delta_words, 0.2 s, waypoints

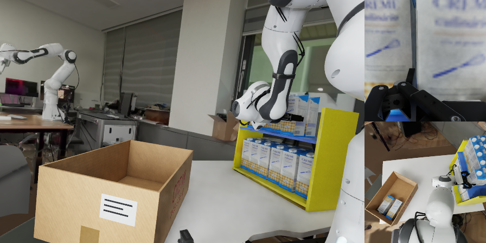R 544 -17 931, 94 1 35, 35 -1 -94, 87. Camera 359, 1 7 100, 99 -12 0

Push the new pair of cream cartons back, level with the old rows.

R left 2 down 1 near 2 tipaway 0 open 1
